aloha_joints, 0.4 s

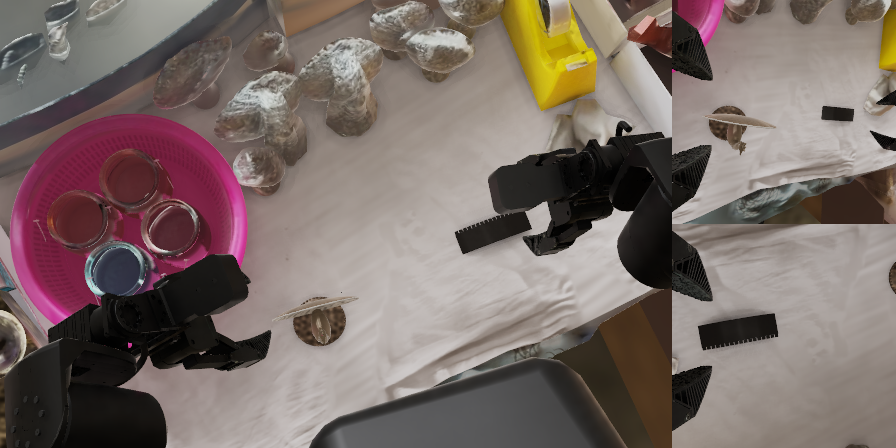R joints 2 -47 32 -112 27 37 64, 295 -242 88, 1 24 -97, 100 -8 -1, 61. L joints 15 40 -19 -137 -25 49 -71, 253 116 194, 2 -54 -84, -99 -15 7, 61. Camera 168 42 1230, 15 -4 -99, -25 -97 0
[0.257, 0.696, -0.330, -2.386, -0.429, 0.848, -1.245, 0.64, 0.033, -0.827, 0.551, -1.960, 0.466, 0.641, 1.109, 0.64]

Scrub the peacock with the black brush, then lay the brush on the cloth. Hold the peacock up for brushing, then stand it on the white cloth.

[0.256, 0.698, -0.372, -2.320, -0.417, 0.703, -1.203, 0.63, -0.024, -0.810, 0.628, -1.873, 0.507, 0.534, 1.111, 0.63]
